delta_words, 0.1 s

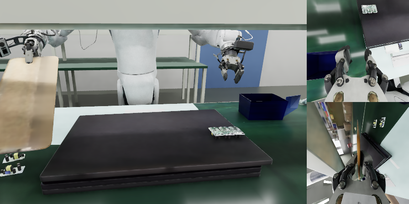R -426 91 699, 26 43 -86, -13 90 41, 5. L 328 172 829, -14 65 -75, -99 -12 8, 40. Camera 353, 0 31 95, 100 0 0

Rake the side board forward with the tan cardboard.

R right 36 down 1 near 11 tipnear 3 tipright 1 close 5 L left 35 up 3 near 10 tipnear 1 ccw 4 tipleft 8 open 1
